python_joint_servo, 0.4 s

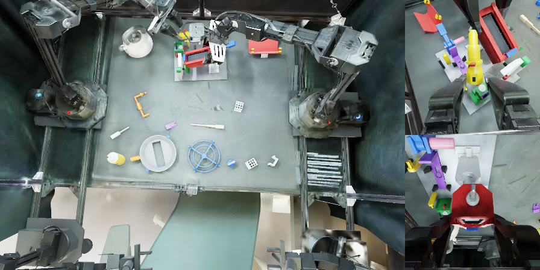R joints -30 11 10 23 46 -46, 180 -20 135, -5 48 -88, -100 -7 1, 52. L joints 55 21 9 -61 66 110, 267 70 126, -37 -73 -57, -90 44 2, 27. Camera -291 -28 1016, 18 0 -98, 4 -100 0
right.servo_j([-0.517, 0.192, 0.177, 0.409, 0.801, -0.795])
right.gripper.move(0.052)
left.servo_j([0.967, 0.364, 0.164, -1.068, 1.149, 1.915])
left.gripper.move(0.027)

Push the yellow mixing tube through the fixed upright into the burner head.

right.servo_j([-0.525, 0.183, 0.166, 0.422, 0.798, -0.811])
right.gripper.move(0.011)
left.gripper.move(0.000)
